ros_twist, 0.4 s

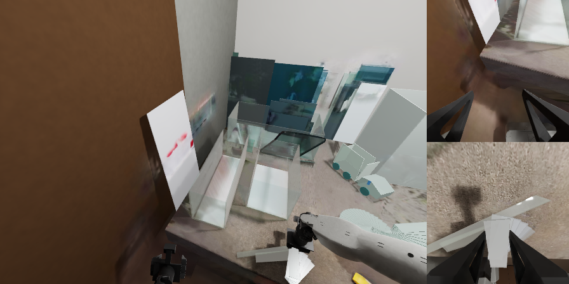R 479 -306 46, 0 -1 -100, -34 -94 1, 43. L 434 242 62, 77 5 -63, -3 -99 -11, 89. Base. Camera 153 61 908, 79 0 -61, 0 -100 0

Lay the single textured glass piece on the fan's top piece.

right_twist: {linear: {x: -0.004, y: 0.012, z: -0.019}, angular: {x: 0.00, y: 0.01, z: -0.04}}
right_gripper: {position: 0.037}
left_twist: {linear: {x: 0.000, y: 0.000, z: 0.000}, angular: {x: 0.00, y: 0.00, z: 0.00}}
left_gripper: {position: 0.089}
cmd_vel: {linear: {x: 0.000, y: 0.000}, angular: {z: 0.000}}
